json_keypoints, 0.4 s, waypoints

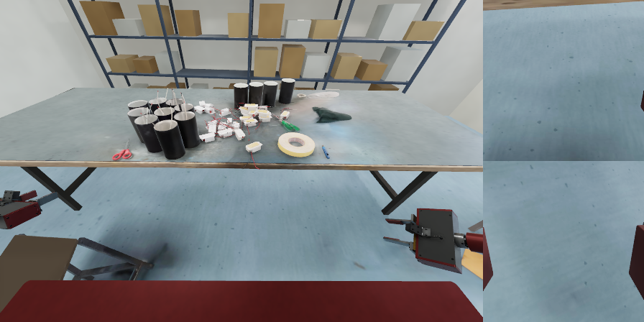R 358 -523 -13, 52 45 -72, 83 -46 31, 61. L 447 713 59, 90 -3 -44, -5 -100 -4, 69. Base. Head 0 42. Camera 92 1 548, 74 0 -67, 0 -100 1
{"right": {"points": [295.4, -577.3, 73.5, 324.8, -504.5, -25.8, 391.7, -541.9, -0.7]}, "left": {"points": [339.1, 716.5, 111.5, 444.8, 668.7, 57.3, 449.2, 757.6, 60.8]}, "base": [0.0, 0.0, 0.000], "head": [0.000, 0.733]}

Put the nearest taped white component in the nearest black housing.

{"right": {"points": [270.9, -577.8, 134.4, 288.3, -505.8, 31.9, 359.9, -530.6, 57.9]}, "left": {"points": [354.6, 642.5, 183.9, 441.9, 582.7, 112.5, 462.6, 667.0, 120.5]}, "head": [0.000, 0.731]}
